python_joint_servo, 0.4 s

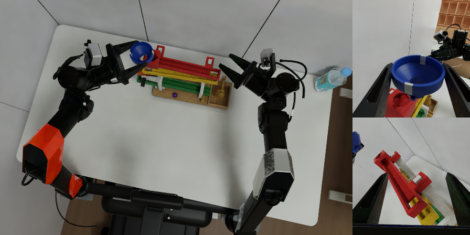R joints 9 117 -104 -15 55 32, 492 -125 297, 44 90 -2, 73 -37 -57, 71. L joints -16 102 -84 -40 -41 -17, 426 118 386, 54 -81 23, -84 -54 10, 63. Camera 163 -35 1047, 17 3 -98, 21 -98 1
right.servo_j([0.164, 2.044, -1.816, -0.259, 0.967, 0.561])
right.gripper.move(0.071)
left.servo_j([-0.281, 1.779, -1.460, -0.704, -0.713, -0.301])
left.gripper.move(0.063)

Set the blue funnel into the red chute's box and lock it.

right.gripper.move(0.072)
left.servo_j([-0.234, 1.979, -1.689, -0.736, -0.962, -0.282])
left.gripper.move(0.023)
